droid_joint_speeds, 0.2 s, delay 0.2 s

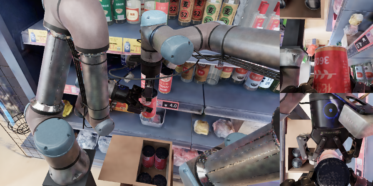R joints 121 -107 122 -105 -90 127, 232 -2 -141, 0 0 -100, 100 -8 0, 66. L joints 44 -62 157 -247 -132 21, 232 -11 -201, -4 -94 -34, 100 -4 0, 66. Camera -328 -6 373, 74 6 -67, 8 -100 0

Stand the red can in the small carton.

[0.00, 0.00, 0.00, 0.00, 0.00, 0.00, 0.71, 0.23, -0.12, 0.04, 0.20, -0.23, 0.18, 0.00]
